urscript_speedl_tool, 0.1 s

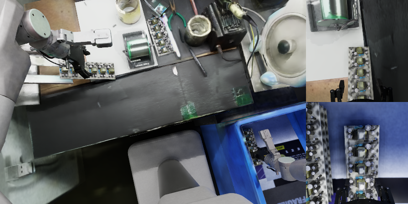R 547 1100 -107, -5 98 20, 97 0 24, 52. L -228 643 228, 20 98 4, 16 1 -99, 70. Camera 773, 0 99 15, 100 0 0

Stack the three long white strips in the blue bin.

speedl(in_tool([0.000, 0.000, 0.000, 0.00, 0.00, 0.00]), a=5) # right
rq_move(193) # right
speedl(in_tool([0.000, 0.000, 0.000, 0.00, 0.00, 0.00]), a=5) # left
rq_move(0) # left
